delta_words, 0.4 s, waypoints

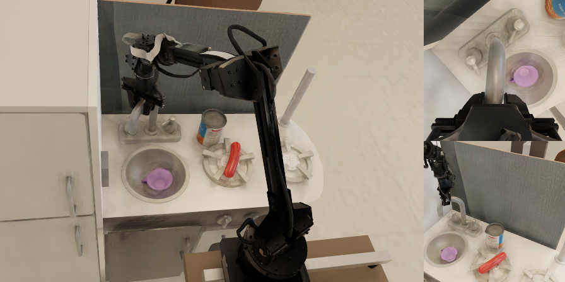R -27 614 559, 2 100 -2, 90 -2 -43, 26. Camera 768, 16 77 61, 98 -20 0

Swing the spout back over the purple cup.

R right 26 down 1 near 4 ccw 30 close 1
